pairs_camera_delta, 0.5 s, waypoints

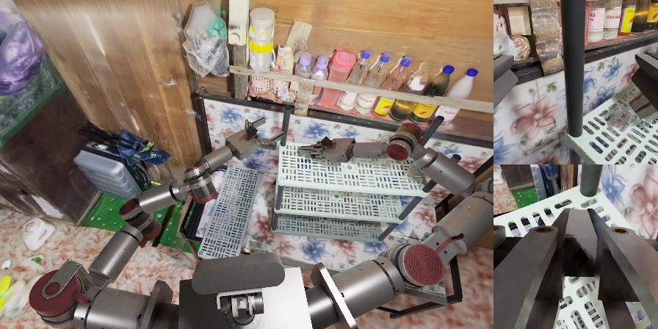R 218 -56 1080, -62 -4 78, 60 -67 44, 0. L 102 -138 1020, 74 -45 49, 66 60 -45, 83. Camera 1407, -2 -56 -83

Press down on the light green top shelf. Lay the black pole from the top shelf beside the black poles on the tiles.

R: position x=+0 y=+5 z=+5 rotation rx=+0.0 ry=+0.0 rz=-0.3 | L: position x=+4 y=-7 z=+1 grip=-35
